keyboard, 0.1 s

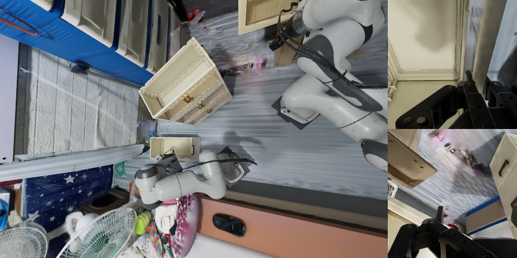R 113 689 431, -31 89 34, -72 1 -69, 88. L -776 1167 -232, -41 91 0, -1 0 -100, 13. Camera 1372, -39 92 5, 92 39 0

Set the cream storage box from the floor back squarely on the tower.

L> r3 w1 x13
